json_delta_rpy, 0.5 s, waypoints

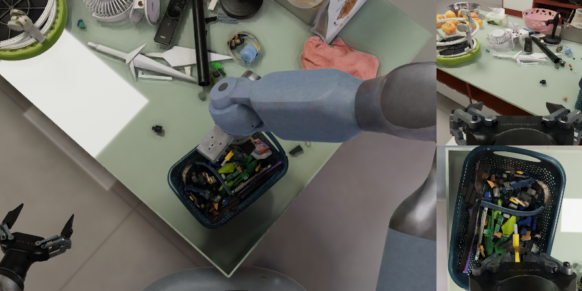R 416 -43 117, -1 0 -100, 67 74 -1, 8. L 292 333 206, 78 -22 -59, -25 -97 3, 103. Camera 127 4 1285, 25 -1 -97, -5 -100 0

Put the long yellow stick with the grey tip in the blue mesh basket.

{"right": {"position": {"x": -1.4, "y": 10.6, "z": -10.1}, "rotation": {"roll": 0.1, "pitch": -0.3, "yaw": 2.2}, "grip": 0.00}}
